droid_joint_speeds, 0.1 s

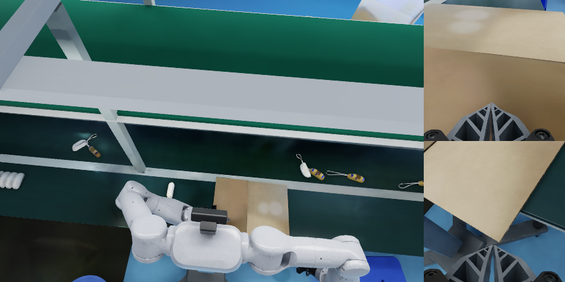R joints -38 -3 -68 -75 92 -59 40, 43 -442 31, 47 53 -71, 51 -82 -27, 0. L joints 40 -55 34 -100 -43 -11 13, 190 -100 20, 14 -86 -49, -99 -16 1, 0. Camera -104 -5 1395, 50 2 -87, 9 -100 2

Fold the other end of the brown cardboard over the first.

[-0.65, -0.01, 0.65, 0.09, 0.08, 0.00, 0.10, 1.00, 0.00, 0.00, 0.00, 0.00, 0.00, 0.00, 0.00, 1.00]
